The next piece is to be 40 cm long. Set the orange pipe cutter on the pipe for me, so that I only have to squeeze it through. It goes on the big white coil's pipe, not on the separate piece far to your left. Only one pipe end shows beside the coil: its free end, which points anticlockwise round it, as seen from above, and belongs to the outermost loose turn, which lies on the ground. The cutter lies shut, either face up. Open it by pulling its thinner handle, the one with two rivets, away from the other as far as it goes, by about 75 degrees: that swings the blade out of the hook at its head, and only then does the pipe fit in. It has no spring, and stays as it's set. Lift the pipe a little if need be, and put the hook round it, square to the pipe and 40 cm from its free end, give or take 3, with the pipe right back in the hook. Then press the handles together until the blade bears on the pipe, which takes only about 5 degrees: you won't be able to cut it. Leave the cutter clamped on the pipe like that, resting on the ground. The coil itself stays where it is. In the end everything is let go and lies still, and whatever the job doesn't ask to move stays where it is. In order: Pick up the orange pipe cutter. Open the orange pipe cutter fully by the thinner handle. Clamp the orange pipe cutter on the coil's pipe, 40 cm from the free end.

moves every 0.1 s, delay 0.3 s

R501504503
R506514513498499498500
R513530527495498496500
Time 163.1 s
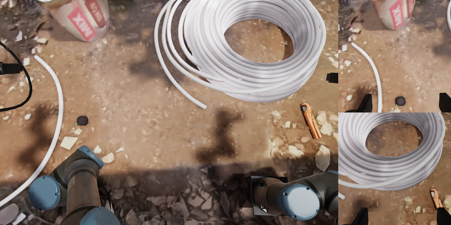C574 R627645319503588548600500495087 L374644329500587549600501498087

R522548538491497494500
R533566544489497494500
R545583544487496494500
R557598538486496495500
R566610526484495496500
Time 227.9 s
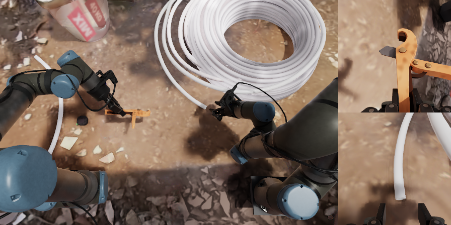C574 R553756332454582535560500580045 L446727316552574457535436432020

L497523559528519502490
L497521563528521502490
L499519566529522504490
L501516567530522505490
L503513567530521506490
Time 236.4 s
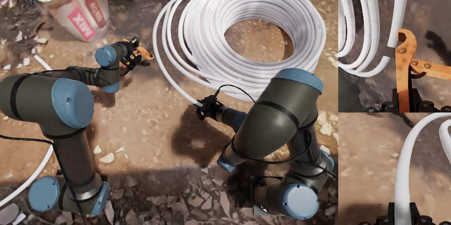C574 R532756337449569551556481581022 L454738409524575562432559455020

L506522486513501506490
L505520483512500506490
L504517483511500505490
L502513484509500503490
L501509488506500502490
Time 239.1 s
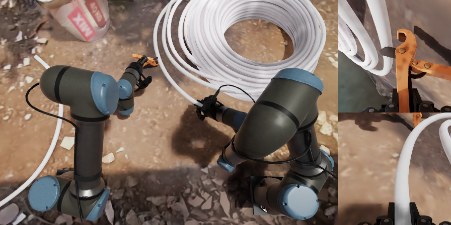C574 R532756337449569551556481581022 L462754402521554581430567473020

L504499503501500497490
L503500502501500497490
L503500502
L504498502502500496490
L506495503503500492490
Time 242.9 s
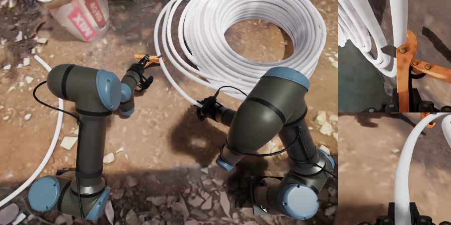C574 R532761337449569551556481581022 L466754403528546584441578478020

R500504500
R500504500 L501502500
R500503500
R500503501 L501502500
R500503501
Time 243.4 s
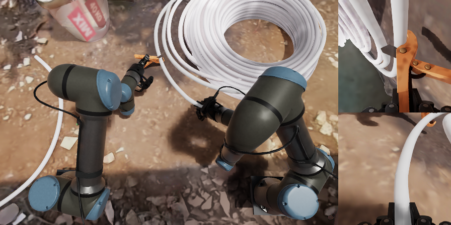C574 R532763337449569551556481581022 L466755404528546584441578478020

R501504501
R501504500 L501502500
R501504500 L501502500
R500504500 L501502500
R500503501
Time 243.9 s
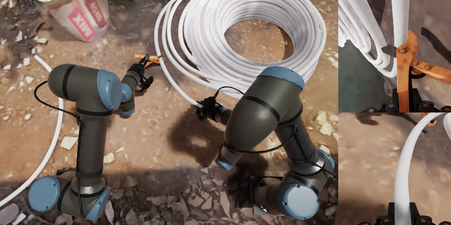C574 R532764338449569551556481581022 L466755404528546584441578478020

R500503501 L501502500
R500503501
R500504501
R500503501
R500503501 L500502500
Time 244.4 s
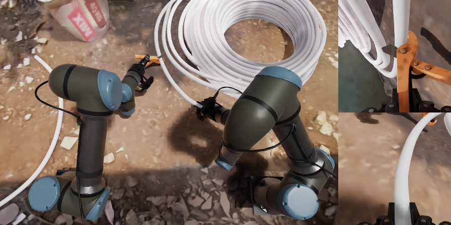C574 R532765338449569551556481581022 L467756404528545584441578478020

R500500500 L500500500
hold
hold
hold
hold
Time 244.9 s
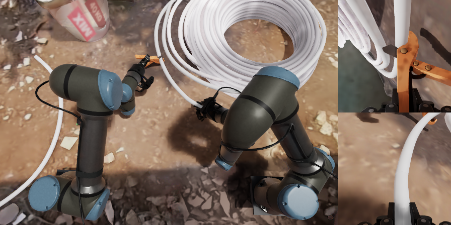C574 R532766338449569551556481581022 L467756404528545584441578478020

R501505502
R502510503
R503513505
R504513505
R503509505
R502507503
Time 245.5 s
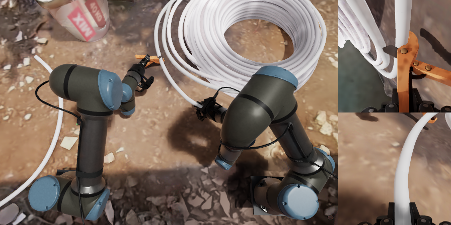C574 R533768338449569551556481581022 L467756404528546584441578478021

R501503502
R500502501
R500500501500500500519
R500501500500500500519
R500500500500500500519
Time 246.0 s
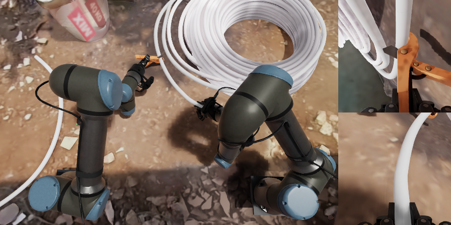C574 R534771340449569551556481581022 L467756404528546584441578478021

R500500500500500500512
hold
hold
hold
hold
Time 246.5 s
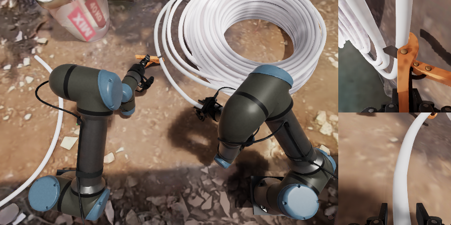C574 R534771340449569551556481581041 L467756404529546584441578478021

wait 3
R504492496
R508484491
R513472482
R513466476
R511457470
R508454468
R505451470
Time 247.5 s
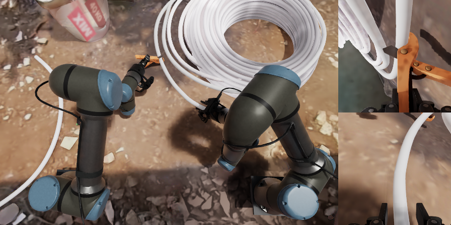C574 R537764336450570551556481581041 L467756404529546584441578478021

R502452475
R500459483
R500467489
R501483496
R501493498
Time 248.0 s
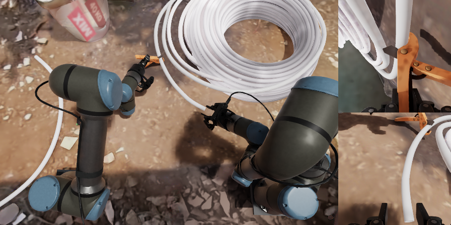C574 R540743323449569551556481581041 L467756404529546584441578478021

hold
hold
hold
hold
L500500500500500500516
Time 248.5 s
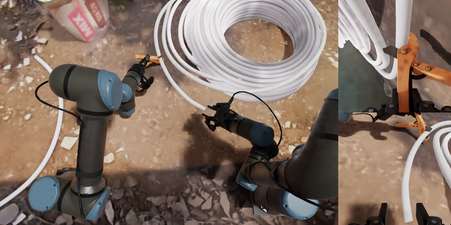C574 R540737321449569551556481581041 L467756404529546584441578478021

L500500500500500500516
L500500500500500500516
L500501500500500500509
hold
hold
hold
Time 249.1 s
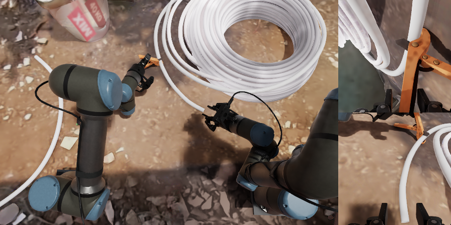C574 R540737321449569551556481581041 L467755404529545584441578478036

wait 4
L497495495
L494490491
L490480484
L488474482
L486467479
L485463479
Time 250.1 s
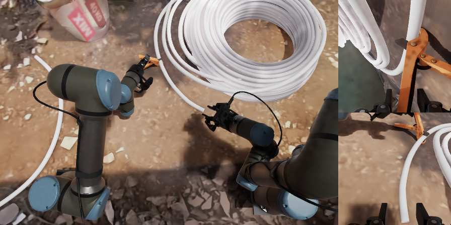C574 R540737321449569551556481581041 L465753401529546584441578478036

L487456481
L490452485
L494456490
L495462493
L497478497
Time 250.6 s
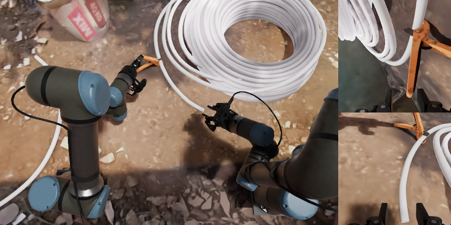C574 R540737321449569551556481581041 L459736392529546584441578478036

L499489499
hold
hold
hold
hold
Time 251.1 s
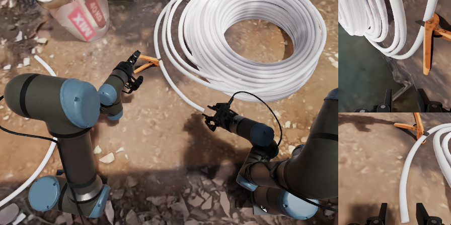C574 R540737321449569551556481581041 L458727390529546584441578478036

hold
hold
hold
hold
hold
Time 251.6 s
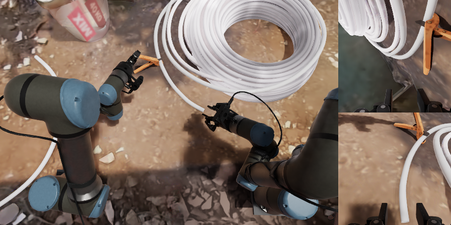C574 R540737321449569551556481581041 L458726390529545584441578478036

hold
hold
hold
hold
hold
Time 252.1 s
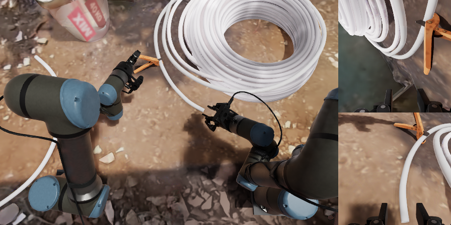C574 R540737321449569551556481581041 L458726390529545584441578478036

done
